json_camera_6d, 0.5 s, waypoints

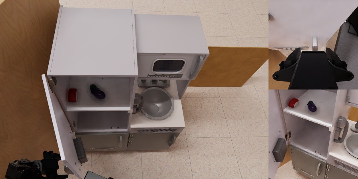R -224 239 667, 38 28 88, 36 83 -42, 53. Camera 813, 7 -51 -86
{"arm": {"position": [-0.224, 0.239, 0.667], "rotation": [0.852, -0.476, -0.219, 0.357, 0.833, -0.423], "gripper": 0.053}}

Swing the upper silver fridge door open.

{"arm": {"position": [-0.249, 0.227, 0.621], "rotation": [0.856, -0.470, -0.215, 0.351, 0.833, -0.427], "gripper": 0.056}}
